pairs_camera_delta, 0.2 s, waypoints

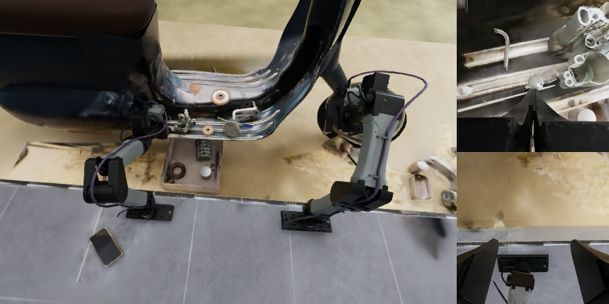R 402 -76 772, 3 4 100, 100 6 -3, 87. L -288 -109 1017, 34 -44 83, 94 20 -28, 0. Camera 866, 1 -49 -87

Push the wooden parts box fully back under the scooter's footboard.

R: position x=+0 y=+0 z=+0 grip=+1 | L: position x=+0 y=-17 z=-1 rotation rx=+1.3 ry=-0.3 rz=+0.2
